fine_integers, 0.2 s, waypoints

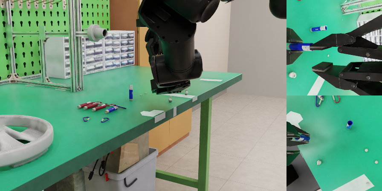R 401 56 129, 0 0 -100, -50 -87 0, 25. L 407 70 63, 72 -59 -37, -63 -77 0, 13. Camera -173 1087 297, 51 -83 -22, -85 -53 0
40084,5584,12911,30346,-8094,-55,2465,40678,7003,6255,21962,-7835,14850,1287

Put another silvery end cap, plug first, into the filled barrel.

39791,3208,12904,30854,-5812,-55,2464,40717,6967,6303,21952,-7836,14871,0
